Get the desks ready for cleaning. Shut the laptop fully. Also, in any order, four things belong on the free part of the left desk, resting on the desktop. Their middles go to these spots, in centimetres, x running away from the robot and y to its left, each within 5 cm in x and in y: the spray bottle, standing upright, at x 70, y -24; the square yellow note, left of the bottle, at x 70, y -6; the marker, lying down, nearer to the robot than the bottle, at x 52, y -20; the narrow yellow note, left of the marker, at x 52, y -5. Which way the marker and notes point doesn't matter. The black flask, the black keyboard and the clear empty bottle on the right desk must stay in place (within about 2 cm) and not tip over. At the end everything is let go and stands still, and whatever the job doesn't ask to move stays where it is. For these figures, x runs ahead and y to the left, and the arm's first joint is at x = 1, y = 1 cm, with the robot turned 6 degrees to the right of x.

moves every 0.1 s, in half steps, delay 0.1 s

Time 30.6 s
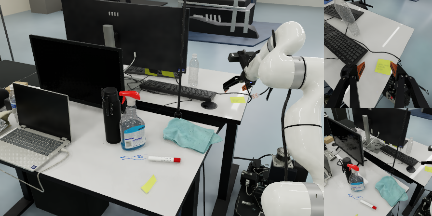C530 R600686630485573567598500522103

R494500500
R496500498
hold
hold
R497508500500500500460
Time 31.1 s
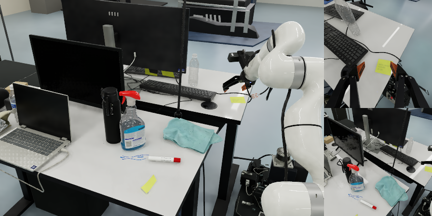C530 R600686630485573567597500522103

R497514500500500500460
R494536503500500500460
R493554504500500500468
R493556501497500500480
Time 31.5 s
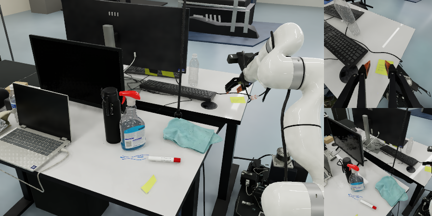C530 R599690631485572568597500522056

R497542503497500500491
R497526506
R498518507
R498508504
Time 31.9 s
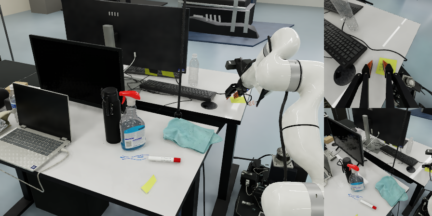C530 R598698631485573567597500523042

hold
hold
hold
R501500501500500500460
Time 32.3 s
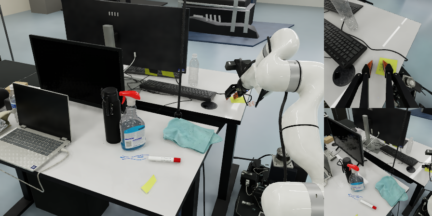C530 R598698632485573567597500522042

R501500501500500500460
R500502500500500500471
R501502499500500500490
R500502497500500500492
